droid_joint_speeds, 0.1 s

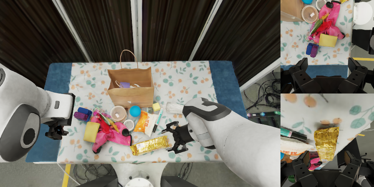R joints 48 5 -49 -160 62 125 -26, 288 -135 75, -18 68 -71, -97 -26 0, 74. L joints 1 -42 0 -154 -1 113 45, 331 252 316, 2 -1 -100, -100 -1 -2, 85. Camera 199 -32 896, 38 3 -92, 1 -100 -3

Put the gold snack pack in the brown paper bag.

[-0.01, 0.45, 0.21, 0.11, 0.49, -0.14, -0.33, 0.13, 0.00, 0.00, 0.00, 0.00, 0.00, 0.00, 0.00, 0.00]
